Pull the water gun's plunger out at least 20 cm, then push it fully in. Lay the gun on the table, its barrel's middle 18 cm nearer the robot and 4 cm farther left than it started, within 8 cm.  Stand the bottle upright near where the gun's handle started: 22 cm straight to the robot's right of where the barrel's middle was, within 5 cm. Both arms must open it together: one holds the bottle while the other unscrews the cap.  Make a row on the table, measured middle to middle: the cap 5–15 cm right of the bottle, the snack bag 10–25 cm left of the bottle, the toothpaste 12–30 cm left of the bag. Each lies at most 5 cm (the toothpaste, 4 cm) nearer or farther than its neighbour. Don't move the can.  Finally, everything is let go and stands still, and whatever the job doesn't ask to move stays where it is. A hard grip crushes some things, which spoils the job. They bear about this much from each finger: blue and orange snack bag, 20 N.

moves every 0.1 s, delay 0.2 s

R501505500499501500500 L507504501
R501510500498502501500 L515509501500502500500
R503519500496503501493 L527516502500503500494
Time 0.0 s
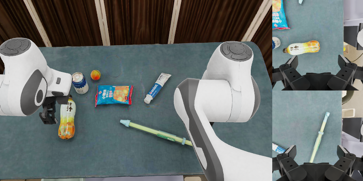C560 R554687335500600502495502400085e549603216 L429688339500600498495498400085e423603222

R504527499495505501493 L539524503500504499494
R504532500494506502500 L544530502500504499500
R504535500494507502500 L547533502499504499500
R503536500494508502500 L546534502499503499500
R503536500494508502500 L546533502499503499500
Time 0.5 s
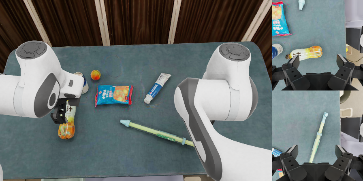C560 R555692335500600497493497400078e548602220 L438692340499600499490499400079e423602224

R502528499495507502500 L536527502
R502528499495507502494 L536527502499502499495
R502529499495507503494 L538528502499503499495
R503532499494507503500 L543530502499503499500
R502527499495506502500 L537526501
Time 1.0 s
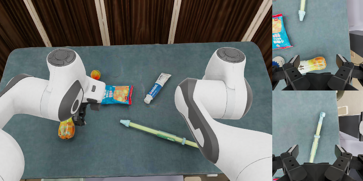C560 R557702335499600490487490401074e549599229 L452701342499600499485499401076e424599232

R503529500495507502500 L538527501499502499500
R502530500495507502500 L540527503499503499500
R503532500494508502500 L544528504499503498500
R502527499495506502500 L538524503499502498500
R502528500495507502493 L540525504498502499494
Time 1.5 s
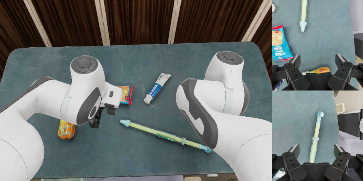C560 R558711335496599484481484403072e549597238 L465709342499600500480500402074e426597241

R502529500495507502493 L542526504498502499494
R503531501494508502500 L546528505498503499500
R503526501495506501500 L539525504498502499500
R503526501495506501500 L540526504498503499500
R503525503495507501500 L541527505499503499500
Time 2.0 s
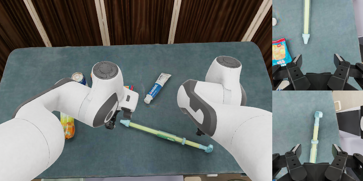C560 R559721334493597479476478406065e550595247 L478717343499600501476500403068e430596251

R503527503494507502500 L544529506499503500500
R503522504495506502500 L537525505
R502519504496505501500 L536525505499503500500
R502514505497505501500 L533524506
R501511504498504501500 L531523506500503500500
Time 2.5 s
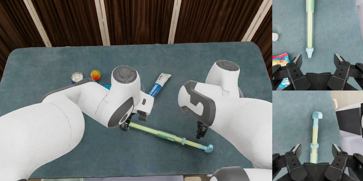C560 R560729333491596474472472408065e551595256 L491724344500600500472500404068e435596263

R501509504498504501500 L528521505
R501508503498503500500 L525519504
R501507503499503500500 L520515503499501500500
R500506503499503500500 L517513503
R500504503 L515512503500501501500
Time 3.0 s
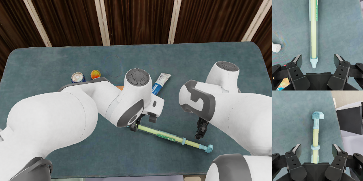C560 R561732334490595472470470410065e552596260 L500730346501600500469500405068e438598272

R500503503 L514511503
R500503503 L514511502
R500503503 L514511502500501500500
R500503502 L513511502
R500503502 L510510502
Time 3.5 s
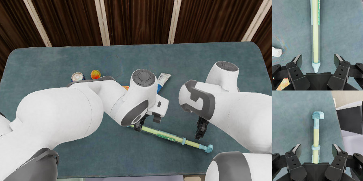C560 R561732334490595471469470410065e552596261 L503732346500600500467500405068e440599276

R500502501 L507508501
L506507501
L505506501
L505505500
L503504500
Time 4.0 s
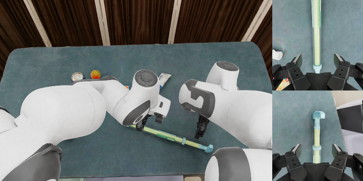C560 R561733334489595471468469411065e552596263 L505733347500600500467500406068e441600278

L502502500
hold
hold
hold
hold
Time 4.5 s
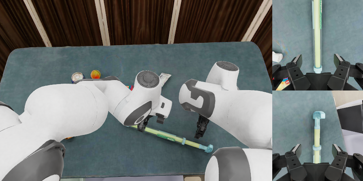C560 R561733334489595471468469411065e552596263 L506735347500600500467500406068e442600280

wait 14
R499506497500500500482 L498506500500500500485
R499513495500500500482 L498513500500500500485
R497527490500500500482 L498527500500500500487
R496538487500500500491 L499540500
R495540488 L501544499
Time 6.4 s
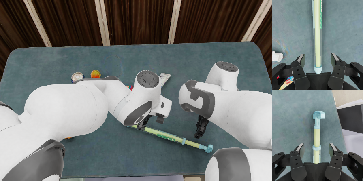C560 R560734334489595472468470410049e552596263 L506735347500600500467500406054e442601281

R496540489 L503545498
R496536491 L504542498
R497531494 L505536499
R497527495 L505531500
R498522497 L506525500
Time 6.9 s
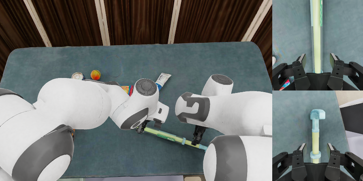C560 R559746329489595472466470411044e553597269 L505747347499600501467500406051e445604288

R498519497 L506521501
R498516498 L506518502
R498516498 L506517502
R498515498 L506517503
R498514498 L506516503
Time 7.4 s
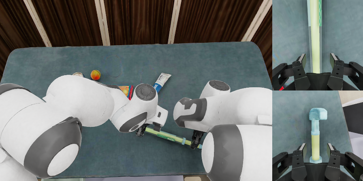C560 R559751328490595472466470411044e553599274 L504753346499600500467500406051e447607293

R498513498 L507515503
R498512499 L507515503
R498510499 L507513503
R498509500 L507511503
R498507500 L506509503
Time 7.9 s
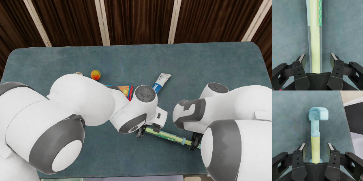C560 R559754327490595472465470411044e554599277 L504756346499600500467500406051e448608294

R498507500 L506508503
R498506500 L505507502
R498506500 L504506501
R498506500 L502504501
R499504500
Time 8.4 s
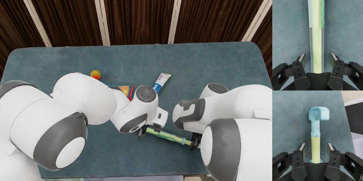C560 R559755327489595472466470411044e554600278 L505758347500600500467500406051e449609296

R500502501
L499498500
R501499502 L499497499
R501499502 L499498499
R501499502 L499498499
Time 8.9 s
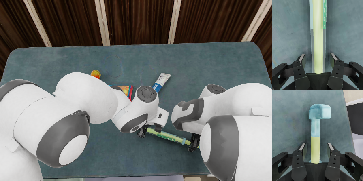C560 R558756326489595471468469410044e554600279 L506759347500600500467500406051e449610297

R501499502 L499498499
R501499502 L499498499
L499498499
L499498499
L499498499
L499498499
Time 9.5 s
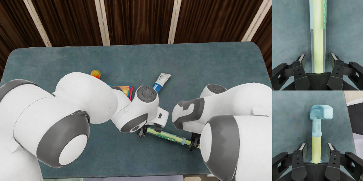C560 R558756327489595472468470410044e554600279 L506759347500600500467500406051e449610297

L499498499
L499498499
L499498499
L498499498
L498500498
L498500498
L499500498
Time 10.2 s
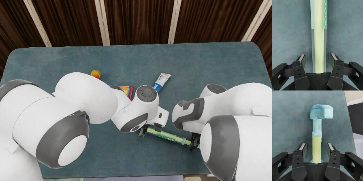C560 R558756327489595472468470410044e554600279 L506758348500600500467500406051e449610297

hold
hold
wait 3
R500500500500500500460 L500500500500501500460
R500500500500500500460 L500500500500501500460
R500500500500500500460 L500500500500501500460
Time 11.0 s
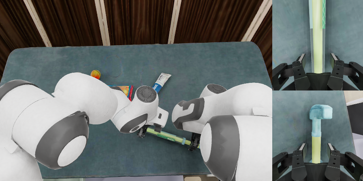C560 R558756327489595471468469411042e554600279 L506758347500600500467500406050e449610297

R500500500500500500468 L500500500500500500461
R500500500500500500477 L500500500500500500470
R500500500500500500483 L500501500500500500473
R500500500500500500483 L500501500500500500473
R500500500500500500483 L500501500500500500473
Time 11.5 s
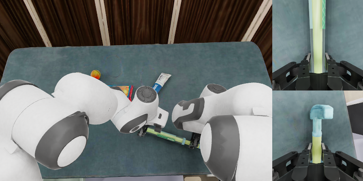C560 R558756327489595471468469411017e554600279 L506758347500600500467500406027e449609296

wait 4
R500493498 L499493499
R499486496 L499486497
R502475486 L497476489
R504465477 L494466481
R516466469 L493468480
R528471464 L492473481
R532480466 L490482486
R538487468 L490489491
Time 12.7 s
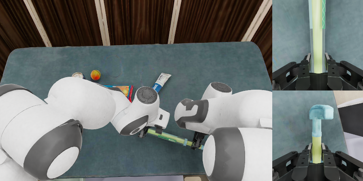C560 R560750324488595470467467411017e554598272 L506752343501600501468501405027e447606291

R541492472 L491494494
R543494474 L492497497
R545495475 L493498498
R545495475 L494498499
R544494476 L495497499
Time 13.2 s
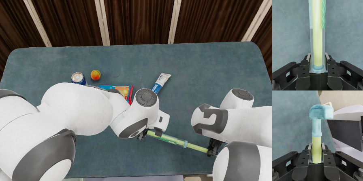C560 R574746315488595470467468411017e556596262 L506749341501600502467502406027e445603286

R544494478 L496497499
R546494480 L497497500
R545494481 L499497500
R543494483
R538495486
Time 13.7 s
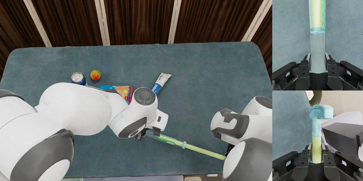C560 R591746308487595471466468411017e559596260 L504749340500600500466500406027e445603286

R532496489
R527497491 L500502500
R522498492 L499503500
R518499494 L499503500
R516499495 L499503500
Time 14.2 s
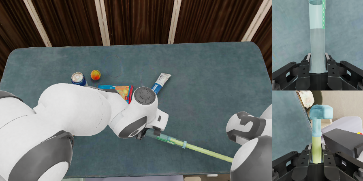C560 R602744303487595472466469411017e561596259 L504748340500600500466501406027e444603285

R515498495 L500502500
R515498495 L500502500
R515498495 L501502500
R515498495 L501502500
R513498496 L501502500
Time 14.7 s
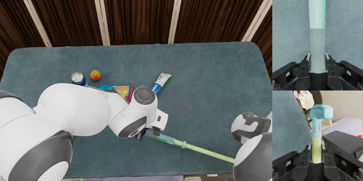C560 R606744302487595472467469411017e562597260 L504748340500600500466500406027e444603285

R510498497 L501502500
R508498498 L501502500
R506498498
R506498499
R506498499
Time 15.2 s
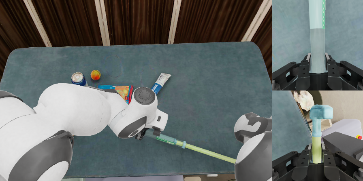C560 R608744301487595471467469411017e562597260 L504748340500600500467500406027e444603285

R505498499
R503499499
L502499502
L502499502
L502499502
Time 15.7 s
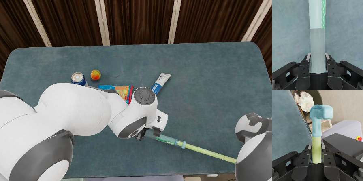C560 R610744301489595471467469411017e563597260 L504749340500600500467500406027e445603286

L502499502
L502499502
L502499502
L502499502
L502499502
L502499502
L501499502
R498500500 L501499502
R498500500
R498500500
R498500499
R498501499
R498501499
R498501499
R498501499
R490501502
R482501506
R469501511
R459502516
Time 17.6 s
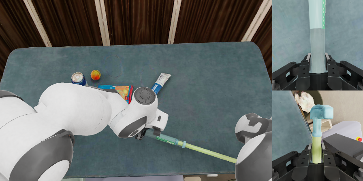C560 R610744301489595471468469410017e562597260 L504748340500600500467500406027e445603286

R453502518
R450502520
R450501520
R449501520
R460501515
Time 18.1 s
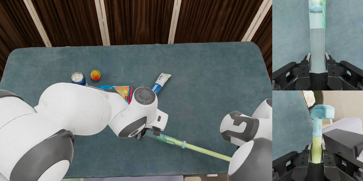C560 R596745306490595471470469410017e559596259 L504748340500600500467500406027e445603286

R460501515
R459501515500503500490
R454501518500503500490
R460501515500503500490
R459501515500503500490
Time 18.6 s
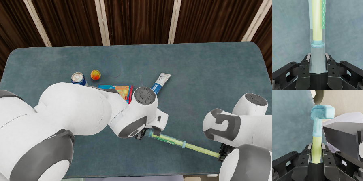C560 R582745311490595471470469410017e556596259 L504748340500600500467500406027e445603286

R457501516500503501490
R454502517500503501490
R453502517500503501490 L500500498
R454503517 L499501497
R462503509500498501490 L495501485499495500490
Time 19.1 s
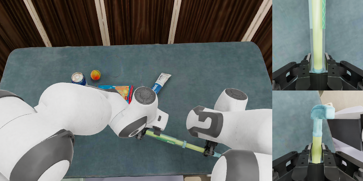C560 R567745316490595471470470410017e554596260 L504748341500600500466500406027e445603286

R470503502499494501490 L491502474499491500490
R478504494499490501490 L486503461499486500490
R482505488499488501490 L482503452500482500490
R486505485499486501490 L479503446501480500490
R489503488500489501490 L483501457501484500490
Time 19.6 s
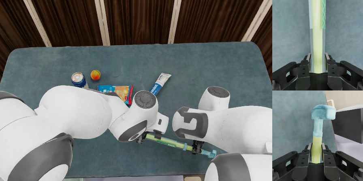C560 R557746318493595470476470408018e552596261 L504749335500600499471499404027e445602284

R488504489500490501490 L484502459501484500490
R489505491501490500490 L486503463502485500490
R489506492501490500490 L487504464502485499490
R489506492501492500490 L488505466501487499490
R490505495501495500490 L490503474501490499490
